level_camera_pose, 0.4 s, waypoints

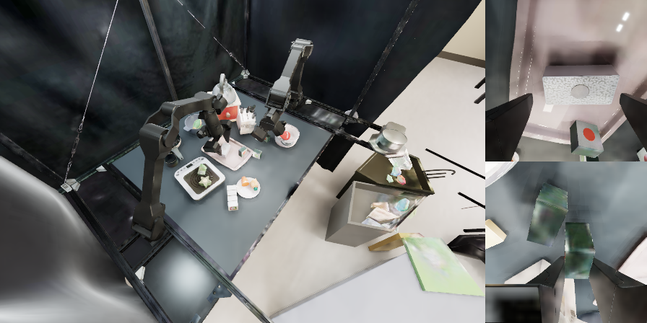R 82 626 656, -34 93 17, -46 -1 -89, 18. L -83 634 575, 25 97 -8, 33 -1 94, 81. Camera 676, 0 79 61, 100 -1 0
R520656414466593517454499411018 L479658394525597492533499594081

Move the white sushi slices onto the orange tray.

R525642405461592507478498403011 L482644374518598492558496582045
